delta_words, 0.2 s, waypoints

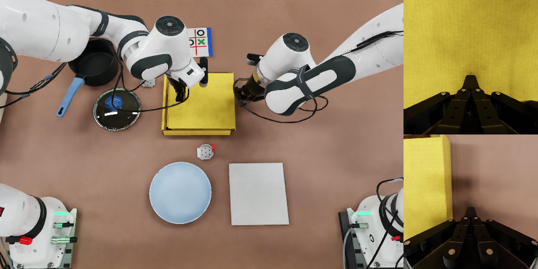R 134 1008 515, -29 96 -1, 96 29 3, 0. L -81 966 520, 1 100 -2, 0 -2 -100, 0. Camera 1032, -1 93 36, 100 1 0

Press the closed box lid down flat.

R right 0 tipaway 0 close 1 L left 64 up 14 near 6 tipaway 1 tipright 1 close 1
